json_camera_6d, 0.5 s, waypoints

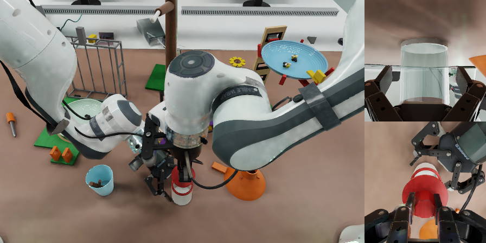R 4 134 627, -3 64 77, -4 -77 64, 25. L 0 213 724, 62 79 3, 68 -55 49, 85. Camera 728, 3 -65 -76
{"right": {"position": [0.004, 0.134, 0.627], "rotation": [-0.999, 0.011, -0.045, -0.037, -0.766, 0.642], "gripper": 0.025}, "left": {"position": [0.000, 0.213, 0.724], "rotation": [-0.402, 0.280, 0.872, 0.678, -0.549, 0.489], "gripper": 0.085}}

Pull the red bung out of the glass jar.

{"right": {"position": [-0.002, 0.142, 0.613], "rotation": [-0.999, 0.012, -0.045, -0.038, -0.762, 0.647], "gripper": 0.000}, "left": {"position": [-0.007, 0.201, 0.717], "rotation": [-0.390, 0.293, 0.873, 0.684, -0.542, 0.488], "gripper": 0.085}}
